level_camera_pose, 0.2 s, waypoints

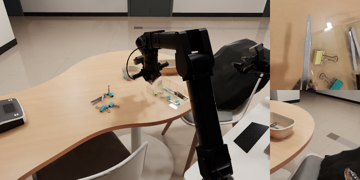R 525 433 952, -59 13 80, 80 -6 60, 88. L 74 476 822, 6 94 35, 91 -20 38, 7. Camera 565, 0 53 85, 100 0 0
R631608488441513580580494560088 L518619455506594535591480538007

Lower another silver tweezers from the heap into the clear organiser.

L526619459505594533585478548000
